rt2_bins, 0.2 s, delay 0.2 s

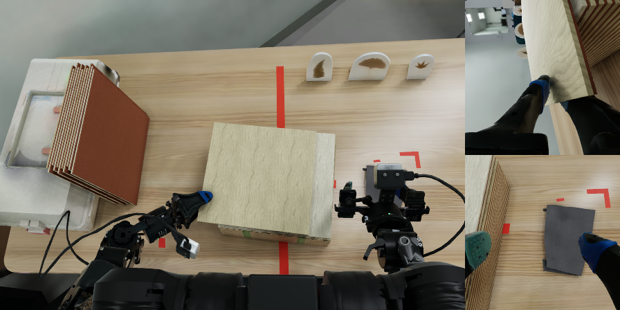R 257 -191 113, 75 -2 -66, -3 -100 -1, 82. L 247 149 87, 53 -81 -25, -13 22 -97, 8. Camera 1 5 928, 37 10 -92, 2 -99 -11

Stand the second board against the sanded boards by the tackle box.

0 127 115 109 124 128 123 0 128 128 128 128 129 128 255
